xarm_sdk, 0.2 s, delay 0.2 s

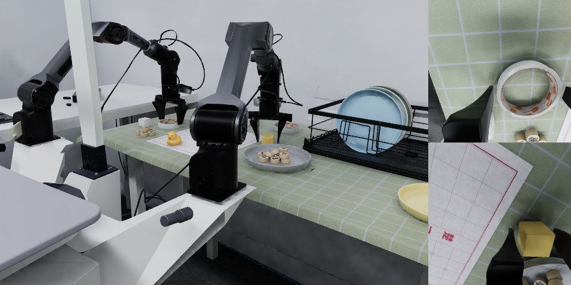R 462 -175 25, 0 0 -100, 33 -94 0, 58. L 474 232 28, 0 0 -100, -17 -99 0, 99. Camera -567 -676 372, 79 54 -30, 57 -82 0
right.set_servo_cartesian([462.2, -174.7, 24.7, -180.0, -0.2, 19.3])
right.set_gripper_position(495)
left.set_servo_cartesian([474.3, 232.3, 27.9, 179.9, -0.1, -9.5])
left.set_gripper_position(844)

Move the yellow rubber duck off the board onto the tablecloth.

right.set_servo_cartesian([455.6, -178.1, 75.1, -180.9, -2.5, 26.1])
right.set_gripper_position(497)
left.set_servo_cartesian([442.5, 199.6, 80.5, 179.5, -0.9, -6.8])
left.set_gripper_position(578)
